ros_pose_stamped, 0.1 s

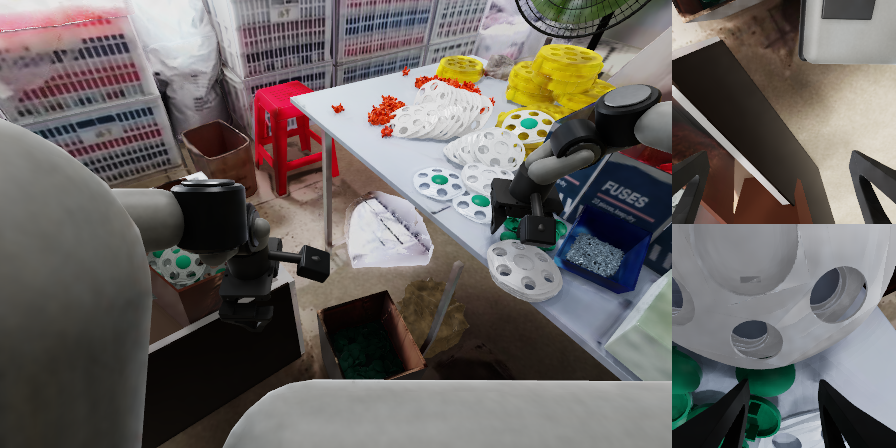R 484 -255 19, 1 0 -100, 20 98 0, 43. L 337 180 10, -3 0 -100, -100 -1 3, 89. Base. Camera 62 62 468, 70 0 -72, 0 -100 0
right_pose: {position: {x: 0.4840, y: -0.2551, z: 0.0191}, orientation: {x: 0.099, y: 0.995, z: -0.001, w: 0.006}}
right_gripper: {position: 0.0428}
left_pose: {position: {x: 0.3375, y: 0.1796, z: 0.0102}, orientation: {x: 0.710, y: -0.704, z: -0.012, w: 0.012}}
left_gripper: {position: 0.0890}
base: {forward: 0.0000, left: 0.0000, turn_left: 0.000}

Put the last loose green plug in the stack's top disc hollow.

right_pose: {position: {x: 0.4867, y: -0.2426, z: 0.0190}, orientation: {x: 0.100, y: 0.995, z: 0.000, w: 0.007}}
right_gripper: {position: 0.0436}
left_pose: {position: {x: 0.3376, y: 0.1796, z: 0.0103}, orientation: {x: 0.710, y: -0.704, z: -0.012, w: 0.012}}
